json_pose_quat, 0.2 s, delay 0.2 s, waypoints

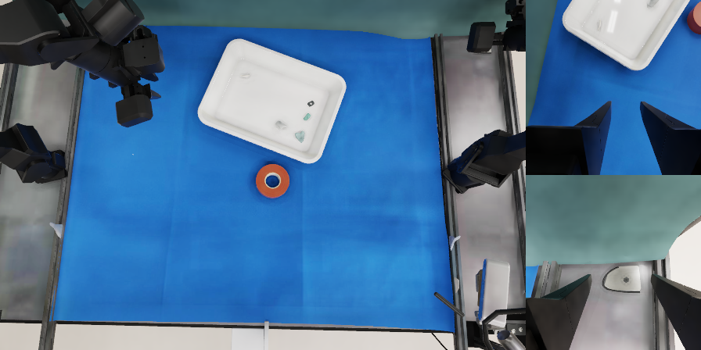R 333 -552 49, 54 4 -84, 6 -100 -1, 71. L 139 211 143, 8 -37 -93, -98 -20 -1, 34. Camera -162 10 791, 20 -3 -98, 1 -100 3
{"right": {"position": [0.333, -0.552, 0.049], "rotation": [0.013, -0.960, -0.027, -0.280], "gripper": 0.071}, "left": {"position": [0.139, 0.211, 0.143], "rotation": [0.119, 0.761, -0.620, 0.152], "gripper": 0.034}}

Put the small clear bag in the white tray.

{"right": {"position": [0.333, -0.552, 0.036], "rotation": [0.015, -0.959, -0.025, -0.281], "gripper": 0.072}, "left": {"position": [0.140, 0.210, 0.142], "rotation": [0.119, 0.759, -0.623, 0.150], "gripper": 0.033}}
